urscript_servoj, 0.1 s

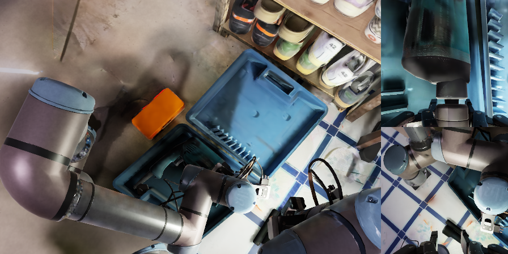R joints 68 -103 83 -59 -94 26, 340 -271 442, -19 0 -98, 71 69 -14, 37. L joints 27 -72 112 -129 -74 25, 423 -124 74, 24 11 -96, 97 3 25, 42. Camera 232 -101 1129, 20 20 -96, 70 -71 0
servoj([1.1934, -1.8001, 1.4461, -1.0276, -1.6330, 0.4578]) # right
rq_move(148) # right
servoj([0.4664, -1.2633, 1.9472, -2.2548, -1.2944, 0.4315]) # left
rq_move(131) # left

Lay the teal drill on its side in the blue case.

rq_move(149) # right
servoj([0.4484, -1.2427, 1.9364, -2.0979, -1.1949, 0.3866]) # left
rq_move(249) # left
